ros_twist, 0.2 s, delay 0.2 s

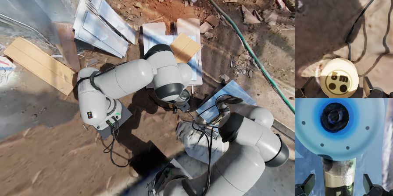R 623 -306 68, 18 -2 -98, -8 -100 0, 90. L 376 28 25, 0 0 -100, -76 -64 0, 90. Camera 63 17 1199, 17 17 -97, 72 -69 0

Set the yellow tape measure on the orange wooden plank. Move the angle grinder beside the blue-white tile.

right_twist: {linear: {x: -0.001, y: 0.001, z: 0.002}, angular: {x: 0.00, y: 0.00, z: 0.00}}
right_gripper: {position: 0.090}
left_twist: {linear: {x: 0.001, y: 0.000, z: 0.002}, angular: {x: 0.00, y: 0.00, z: 0.00}}
left_gripper: {position: 0.089}
